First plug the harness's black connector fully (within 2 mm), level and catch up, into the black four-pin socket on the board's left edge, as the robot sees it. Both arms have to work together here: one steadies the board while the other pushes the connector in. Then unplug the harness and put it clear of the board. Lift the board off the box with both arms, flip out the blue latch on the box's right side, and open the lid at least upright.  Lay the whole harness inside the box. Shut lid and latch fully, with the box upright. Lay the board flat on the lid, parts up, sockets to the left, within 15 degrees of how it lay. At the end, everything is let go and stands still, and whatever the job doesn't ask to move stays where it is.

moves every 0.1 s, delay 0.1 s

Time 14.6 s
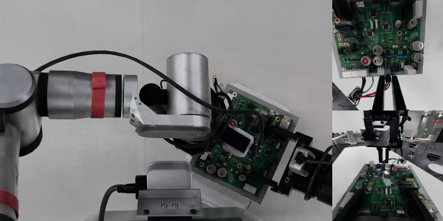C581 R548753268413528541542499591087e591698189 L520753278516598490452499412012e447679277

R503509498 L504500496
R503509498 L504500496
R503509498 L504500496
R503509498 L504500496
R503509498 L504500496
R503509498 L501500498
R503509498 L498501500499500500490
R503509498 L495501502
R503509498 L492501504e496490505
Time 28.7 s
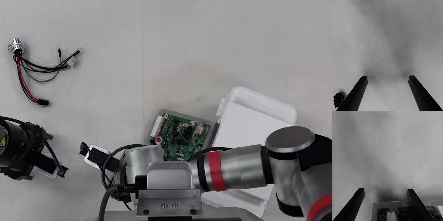C581 R480791260476597510543501590087e553705256 L430791268524596489458500409087e393678244

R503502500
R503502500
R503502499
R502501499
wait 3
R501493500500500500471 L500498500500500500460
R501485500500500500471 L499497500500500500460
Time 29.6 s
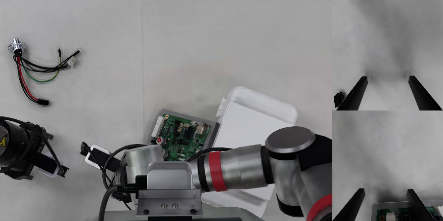C581 R481791260477597510543501590081e554705256 L430791268524596489458500409080e393677244

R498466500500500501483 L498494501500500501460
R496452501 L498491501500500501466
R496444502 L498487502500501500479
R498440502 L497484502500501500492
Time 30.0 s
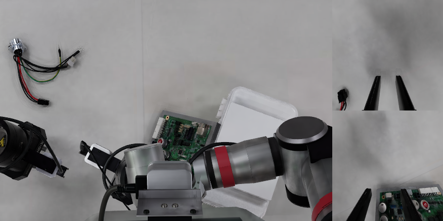C581 R482777259478597509544501590058e558703260 L430788268524597489458500409026e392675244

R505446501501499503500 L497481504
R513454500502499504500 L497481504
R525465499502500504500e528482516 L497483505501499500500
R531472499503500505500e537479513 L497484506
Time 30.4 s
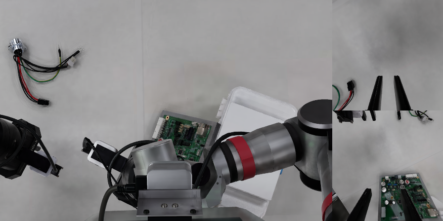C581 R488757259476597510544501590058e565697266 L428781268524597489457500410021e389670244

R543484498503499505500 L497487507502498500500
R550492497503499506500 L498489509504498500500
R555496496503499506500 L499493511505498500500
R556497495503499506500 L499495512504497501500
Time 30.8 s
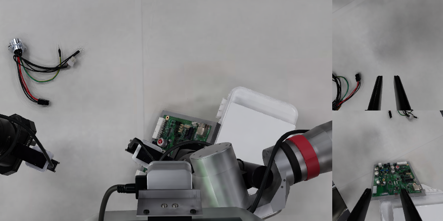C581 R508751259469594514544501590058e588688265 L427776271524597493460503408021e387665243

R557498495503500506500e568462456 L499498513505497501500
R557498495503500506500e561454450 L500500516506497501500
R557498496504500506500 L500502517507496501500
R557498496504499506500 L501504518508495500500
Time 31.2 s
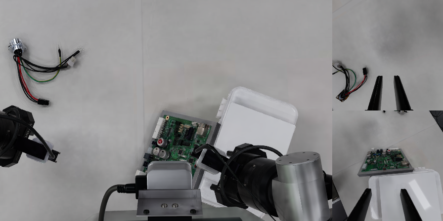C581 R533751258461590518544501590058e615670249 L427776277522598502465510407021e387665243

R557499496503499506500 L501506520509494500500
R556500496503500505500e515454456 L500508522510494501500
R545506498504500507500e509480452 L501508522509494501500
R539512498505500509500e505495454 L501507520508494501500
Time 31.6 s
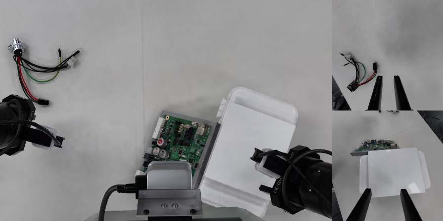C581 R554751257453586522543501590058e626651233 L427778286520597517473522406021e388668242

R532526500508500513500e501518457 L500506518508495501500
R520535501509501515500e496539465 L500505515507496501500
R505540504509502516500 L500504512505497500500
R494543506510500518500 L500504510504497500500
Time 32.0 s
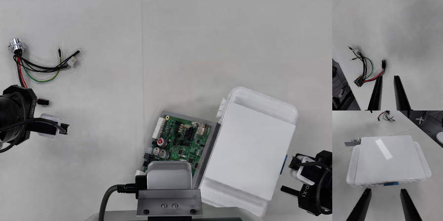C581 R565763257438572530543500590058e626659218 L427780293517594528479532407021e389673240

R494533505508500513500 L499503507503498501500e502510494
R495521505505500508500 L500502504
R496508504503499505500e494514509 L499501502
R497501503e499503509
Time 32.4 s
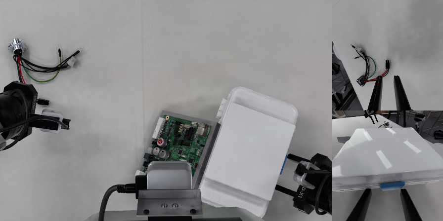C581 R564775258427558536544500590058e620677215 L427781296516594532481535408021e390676239

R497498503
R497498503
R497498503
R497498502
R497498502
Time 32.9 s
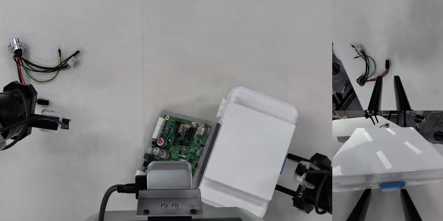C581 R564775258427558535543500590058e619678217 L427781296515594532481534408021e390676239

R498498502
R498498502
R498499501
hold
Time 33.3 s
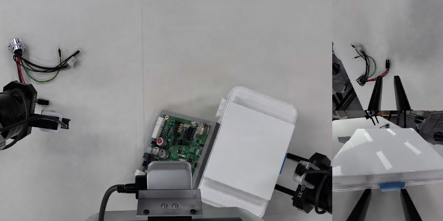C581 R563775259426557535543500590058e619678217 L427781296515594532481534408021e391677239

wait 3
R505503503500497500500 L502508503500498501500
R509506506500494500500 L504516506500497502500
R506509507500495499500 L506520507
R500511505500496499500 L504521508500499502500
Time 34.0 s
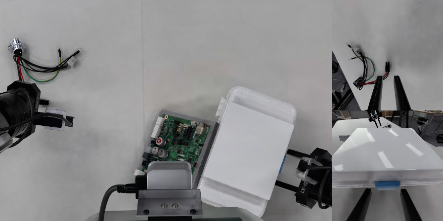C581 R564776261424557532538499592058e619679221 L428786298513594532482534408021e393680240

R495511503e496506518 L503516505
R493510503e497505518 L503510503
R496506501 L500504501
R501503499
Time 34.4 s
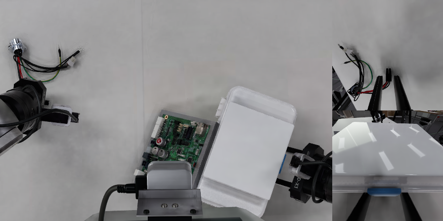C581 R561779263423556530536499593058e617682226 L428791300511594532482534407021e397685242

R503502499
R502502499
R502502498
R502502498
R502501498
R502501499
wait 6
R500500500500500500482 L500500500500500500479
